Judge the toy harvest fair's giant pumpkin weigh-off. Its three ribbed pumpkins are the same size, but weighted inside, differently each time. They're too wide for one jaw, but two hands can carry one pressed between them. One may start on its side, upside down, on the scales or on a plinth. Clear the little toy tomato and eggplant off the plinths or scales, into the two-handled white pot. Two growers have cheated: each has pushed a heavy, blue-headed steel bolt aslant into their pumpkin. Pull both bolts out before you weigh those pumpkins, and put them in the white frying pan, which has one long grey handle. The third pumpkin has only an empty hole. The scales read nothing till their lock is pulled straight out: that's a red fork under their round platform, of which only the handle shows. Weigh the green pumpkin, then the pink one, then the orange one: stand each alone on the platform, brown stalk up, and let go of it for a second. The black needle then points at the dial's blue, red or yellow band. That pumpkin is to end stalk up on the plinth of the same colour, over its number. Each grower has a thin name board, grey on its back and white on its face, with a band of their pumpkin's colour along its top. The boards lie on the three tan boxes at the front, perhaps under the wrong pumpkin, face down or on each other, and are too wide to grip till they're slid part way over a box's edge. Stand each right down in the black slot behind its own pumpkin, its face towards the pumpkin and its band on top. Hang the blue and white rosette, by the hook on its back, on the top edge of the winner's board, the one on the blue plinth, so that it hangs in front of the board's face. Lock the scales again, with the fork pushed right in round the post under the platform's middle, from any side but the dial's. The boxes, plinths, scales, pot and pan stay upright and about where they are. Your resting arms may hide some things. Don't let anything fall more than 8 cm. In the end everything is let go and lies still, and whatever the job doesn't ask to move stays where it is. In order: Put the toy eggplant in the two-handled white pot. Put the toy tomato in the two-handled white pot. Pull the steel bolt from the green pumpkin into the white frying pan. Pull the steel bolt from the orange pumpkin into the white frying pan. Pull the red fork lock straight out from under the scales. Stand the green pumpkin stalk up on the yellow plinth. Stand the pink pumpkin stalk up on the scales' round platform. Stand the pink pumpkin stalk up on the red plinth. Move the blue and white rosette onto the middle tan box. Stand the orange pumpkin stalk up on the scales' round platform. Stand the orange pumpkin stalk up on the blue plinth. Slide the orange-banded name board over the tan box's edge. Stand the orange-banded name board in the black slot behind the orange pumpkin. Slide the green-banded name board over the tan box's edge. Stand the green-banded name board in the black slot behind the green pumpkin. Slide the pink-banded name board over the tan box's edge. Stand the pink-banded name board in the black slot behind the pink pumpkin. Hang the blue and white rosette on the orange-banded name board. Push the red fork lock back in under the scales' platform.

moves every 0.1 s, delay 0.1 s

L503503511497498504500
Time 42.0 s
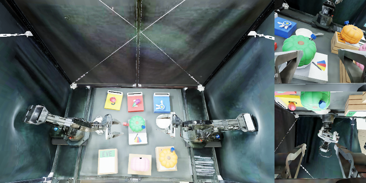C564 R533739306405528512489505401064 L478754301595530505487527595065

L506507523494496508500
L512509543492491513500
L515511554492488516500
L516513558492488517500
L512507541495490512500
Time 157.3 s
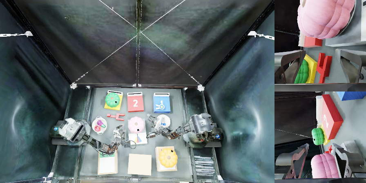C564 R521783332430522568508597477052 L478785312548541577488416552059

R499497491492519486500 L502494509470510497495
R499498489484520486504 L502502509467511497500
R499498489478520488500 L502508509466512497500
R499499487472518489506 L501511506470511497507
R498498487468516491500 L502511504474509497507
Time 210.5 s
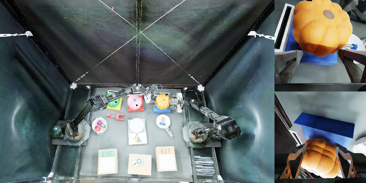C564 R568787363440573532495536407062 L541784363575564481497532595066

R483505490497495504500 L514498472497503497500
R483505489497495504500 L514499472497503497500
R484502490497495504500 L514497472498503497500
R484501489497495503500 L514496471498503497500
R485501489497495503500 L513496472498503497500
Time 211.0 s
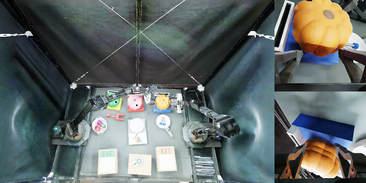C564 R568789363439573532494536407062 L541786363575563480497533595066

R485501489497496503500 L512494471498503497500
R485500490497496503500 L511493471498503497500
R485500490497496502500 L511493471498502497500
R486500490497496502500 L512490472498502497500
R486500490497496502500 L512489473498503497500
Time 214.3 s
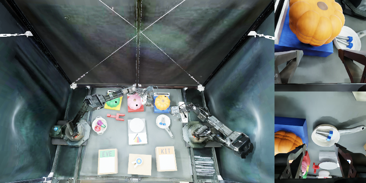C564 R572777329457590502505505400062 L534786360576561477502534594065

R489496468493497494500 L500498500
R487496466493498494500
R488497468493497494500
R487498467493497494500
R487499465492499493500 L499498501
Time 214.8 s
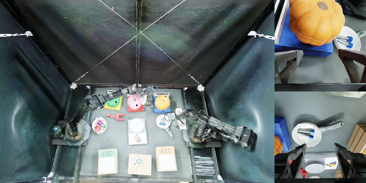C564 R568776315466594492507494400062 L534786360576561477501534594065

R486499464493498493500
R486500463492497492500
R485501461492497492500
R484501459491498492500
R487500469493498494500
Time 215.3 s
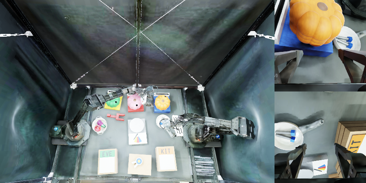C564 R564777299477595480507481402062 L534786360576561477501534594065

R487501470493498494500
R485502466492499493500
R484503458491498492500
R486501468493498495500
R487503473493499495500
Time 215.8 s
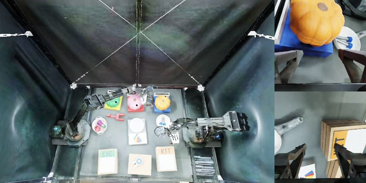C564 R559779285489594469506470405062 L534785360576561477501534594065

R487505476493500494500
R488505475493499494500
R489504478494499495500
R491502483495499497500
R492503486496499498500
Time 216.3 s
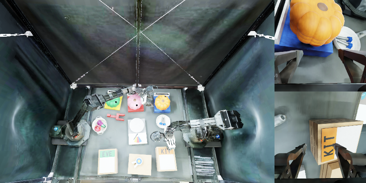C564 R556782276497592461504461408062 L534785360576561477501534594065

R493504489496500498500
R493504490496499498500
R493503491497499498500
R494503491497499499500
R494503490497498499500
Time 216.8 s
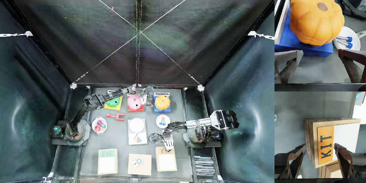C564 R554784273501590457501457410062 L534785360576561477501534594065

R495502492497498499500
R495499494
R496498496
R496498497
R497498497
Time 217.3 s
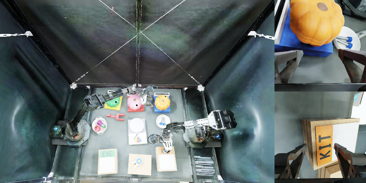C564 R554785271503589455501454411062 L534785360576561477501534594065

R497498497
R497498497
R497498497
R497498497
R496497497
R498498498
R498499498
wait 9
R501504501
R501509502
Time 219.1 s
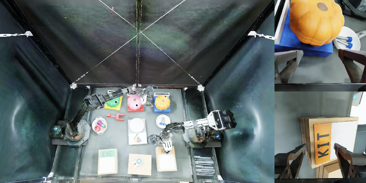C564 R553785270502589454503454411062 L534785360576561477501534594065

R502514502
R504517503
R505518504
R505518504
R505513504
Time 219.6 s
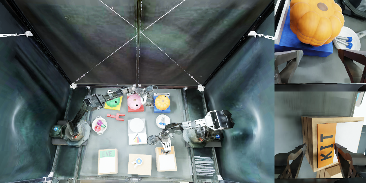C564 R552789270501588453505453412062 L534785360576561477501534594065

R505510505501502498500
R505508505502502498500
R506506505502502498500
R506505505502502497500
R505505505502502498500
R505505510502501498500
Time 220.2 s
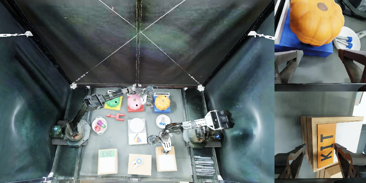C564 R552789270501588452504452412062 L534785360576561477501534594065

R505505516
R504505523
R503506528
R503506522
R503507521502502498500
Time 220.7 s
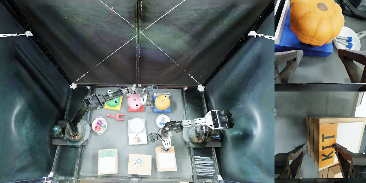C564 R552789275501588452504452412062 L534785360576561477501534594065

R503506520
R503506520
R502505519
R502504518
R501505518
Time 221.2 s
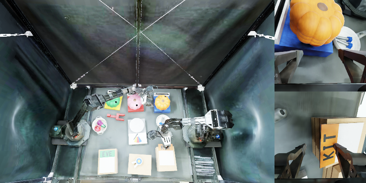C564 R552789279502588452504452412062 L534785360576561477501534594065

R501505518
R502505517
R502505514
R502505512
R501505510
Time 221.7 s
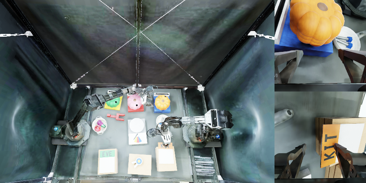C564 R552789282502588452504452412062 L534785360576561477501534594065

R502505509
R500500500500500500500
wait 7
R501498499491501499500
R501496497481502499500
R502493496470504498500
R503491494464505497500
R504492493461505497485
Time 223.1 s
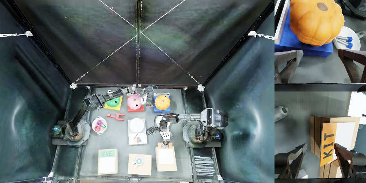C564 R552788281502574433504433426062 L534785360576561477501534594065

R505492491459504497485
R504493492463504497480
R504493493467504497487
R504494495480502497460
R503495497490501498464
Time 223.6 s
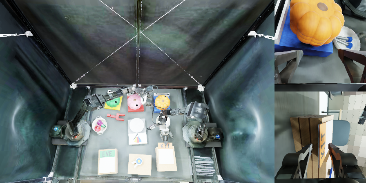C564 R552786279499531405500405469029 L534785360576561477501534594065

R502495498496501500479
R502496499498501500494
R502497499499501500494
R502497499499500500494
R502482499
R502468499
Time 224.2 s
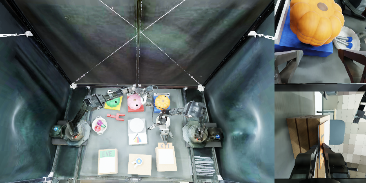C564 R552785278499526404499404474006 L534785360576561477501534594065

R502453499
R502446499
R501447500
R501450500
R501468500
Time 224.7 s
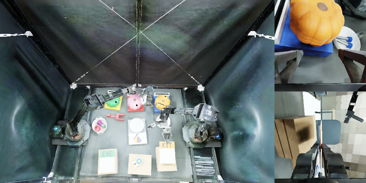C564 R553767278500527404498404473003 L534785360576561477501534594065

R501483499
R501492499
R501493499
R501494499
R501494499
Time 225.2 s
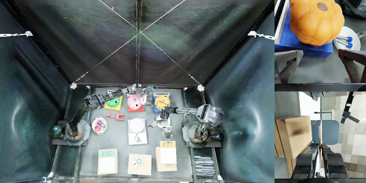C564 R553763278500527404499404473003 L534785360576561477501534594065

R501494499
R501495500
R501495500
R501494499
R500495499
R500495499
R501495500
R501494500
R501495500
R501495499
R501495499
R500495499
R501495500
R501495500
R500495500
R501495499
R501495499
R501495499
R501495500
R501487508506500507497 L486489503
R501481516514499513497 L472480505
R500471532523501519497 L455468508
R500467543528503522497 L443466510
R499464556532507521497 L435469510
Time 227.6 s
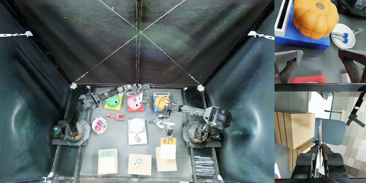C564 R553756285494544410514412456003 L524778362576561477502534594065

R500464563533509519497 L432472508
R500465568532511514497 L430475507
R500466570531512511497 L431478506
R500468572529511507497 L434480506
R501470573528511504497 L437483505
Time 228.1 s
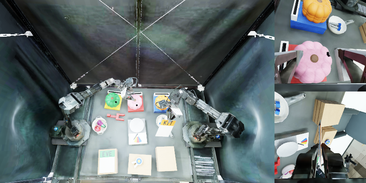C564 R553741313470577443522448418003 L494764366577560478501533594065

R501472574526510501497 L443487504
R500474575525510499497 L448490503
R500477576523509497497 L458495502
R501479577522509495497 L465498501
R502483577520509493497 L481502499
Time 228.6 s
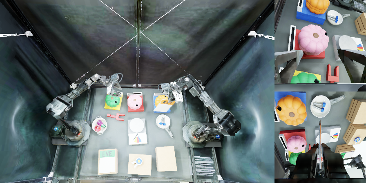C564 R553730345466592481509483402003 L471756369577560478501532595065

R502486577520509492497 L492505498
R503498571516507489497 L499507498
R504509566513506487497 L500508497
R504524550507505486497 L501508498
R503533537502503486497 L500508499
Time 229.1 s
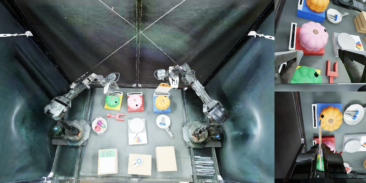C564 R554730375481598506499506400003 L467755369577560478501533595065

R503537522498501488497 L501508498
R502535511497500490497 L500508498
R500529504497500493497 L500508498
R500526500498499495497 L500508498
R499520498 L501507498
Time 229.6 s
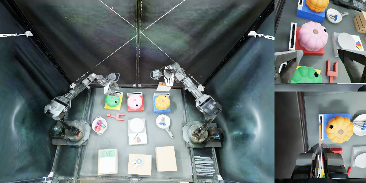C564 R556745383496600503498503400003 L467755369577560478501533595065

R499515498 L500507499
R499511498 L501507499
R500510499499500499497 L501507499
R499509499 L501507499
R499509499498500499497 L500507499
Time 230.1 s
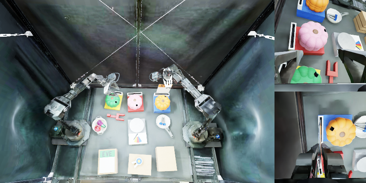C564 R555751383498600502498502400003 L467755369577560478501533595065

R499509499498500499497 L501507500
R499509499498500498497 L501507499
R500506499 L500507499
R500503498 L501507499
L501507499
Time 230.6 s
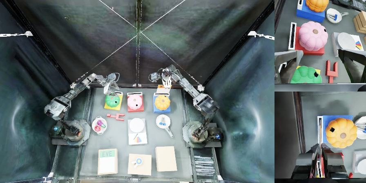C564 R555754384500600499498499400003 L467755369577560478501533594065

R499500498 L501507499
R500500498 L501507499
R500500498 L501507499
R500499498 L501506499
R500499498 L501504500
R500499498 L501502499
R500499498 L501502499
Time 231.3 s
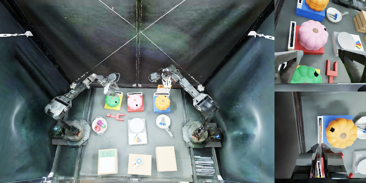C564 R555755384500600499498499400003 L467757369576561477501534594065

L501502499
hold
R500499498 L501502499
R500500498 L501502499
R500498498
R500498499
R500498499
R500498500
R500498499
hold
R501498499
hold
R500498500
R500498499
R500498499
R499496497
R498494495
R497493492
R497492491
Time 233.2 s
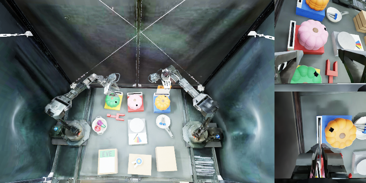C564 R554755383501600499499499400003 L467757369576561477501534594065

R498492492
R499495494
R499498494
R499501496
R499503498
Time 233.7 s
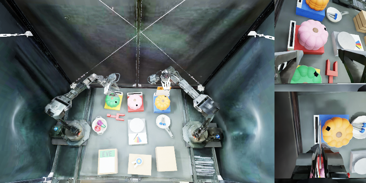C564 R554755380501600498499498400003 L467757369576561477501534594065

hold
R500498499
R501496499
R500496499
R500496499
R501495500
R500495499
R500495499
R500495499
R500495499
R501495500
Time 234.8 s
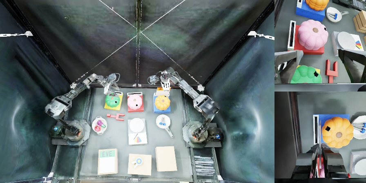C564 R553756380501600498499498400003 L467757369576561477501534594065

R500496500
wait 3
R500500500
R500500500
R500501499
R501502499
hold
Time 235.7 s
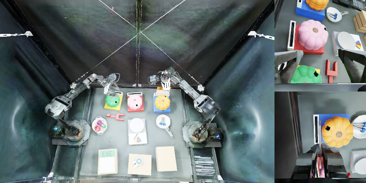C564 R553755380501600499499499400003 L467757369576561477501534594065

hold
R500503500
R500505500
R500507500
R500507500
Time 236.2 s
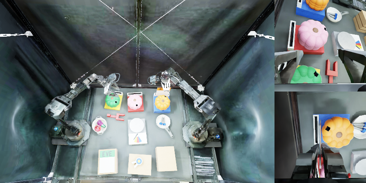C564 R553756380500600499499499400003 L467757369576561477501534594065

R500507500
R500508500
R500508500
R500509499
R500510499
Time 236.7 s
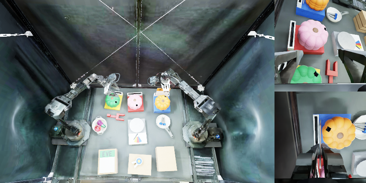C564 R553759380500600499499499400003 L467757369576561477501534594065

R500510500
R500509500
R501509500
R500510500
R501510500
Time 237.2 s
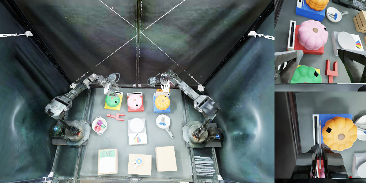C564 R553762380500600500499500400003 L467757369576561477501534594065

R500510500
R500511500
R501510500
R501511500
R500512500
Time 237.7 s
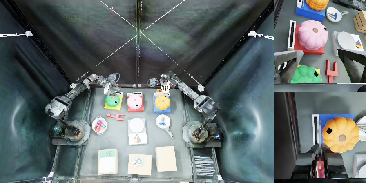C564 R554765379500600500499500400003 L467757369576561477501534594065

R501511500
R500510500
R500500500500500500497
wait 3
R500495500
R501490500
